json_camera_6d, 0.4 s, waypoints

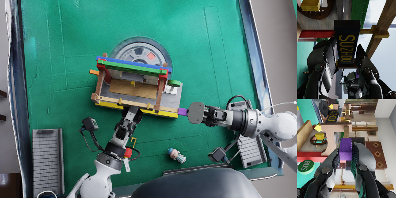R 113 38 894, -99 -16 3, 0 -16 -99, 18. L -42 29 936, 41 -90 14, -3 -16 -99, 27. Camera 1147, 0 -17 -98
{"right": {"position": [0.113, 0.038, 0.894], "rotation": [-0.159, 0.975, -0.154, -0.001, -0.157, -0.988], "gripper": 0.018}, "left": {"position": [-0.042, 0.029, 0.936], "rotation": [-0.913, -0.397, 0.092, -0.029, -0.162, -0.986], "gripper": 0.027}}

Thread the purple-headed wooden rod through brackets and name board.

{"right": {"position": [0.105, 0.036, 0.892], "rotation": [-0.159, 0.976, -0.151, 0.003, -0.153, -0.988], "gripper": 0.000}, "left": {"position": [-0.042, 0.029, 0.936], "rotation": [-0.913, -0.397, 0.092, -0.029, -0.162, -0.986], "gripper": 0.000}}
